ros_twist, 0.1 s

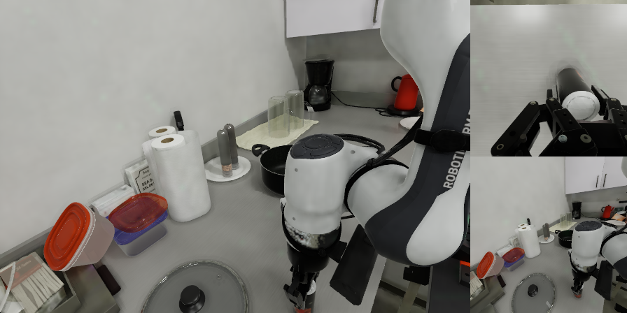R 370 305 59, 1 0 -100, 0 100 0, 49. Camera 250 595 549, 60 -65 -46, -77 -63 -11

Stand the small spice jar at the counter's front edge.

twist: {linear: {x: -0.001, y: 0.000, z: 0.037}, angular: {x: 0.00, y: 0.00, z: 0.00}}
gripper: {position: 0.065}
